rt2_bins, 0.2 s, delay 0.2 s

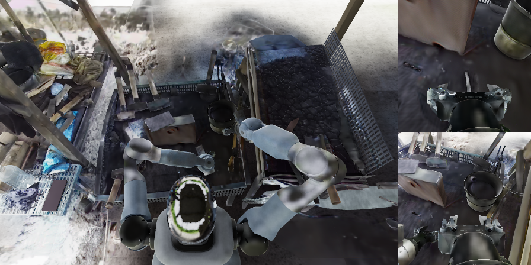R 574 -178 788, 54 22 -81, 43 -90 4, 59. L 536 -39 544, 58 3 -82, 31 -93 18, 103. Camera -143 -20 1816, 56 0 -83, 1 -100 0

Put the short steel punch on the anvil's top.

0 128 129 128 129 128 128 107 129 126 124 128 128 129 0
